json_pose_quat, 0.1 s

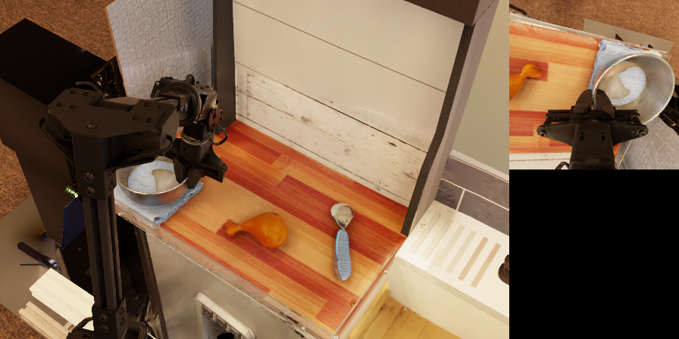R 282 138 47, -2 17 -99, -19 97 17, 5. Camera -174 -297 775, 54 38 -75, 58 -82 0
{"arm": {"position": [0.282, 0.138, 0.047], "rotation": [0.002, 0.096, -0.992, -0.085], "gripper": 0.005}}

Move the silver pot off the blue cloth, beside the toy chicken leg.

{"arm": {"position": [0.278, 0.136, 0.053], "rotation": [0.003, 0.094, -0.992, -0.089], "gripper": 0.000}}
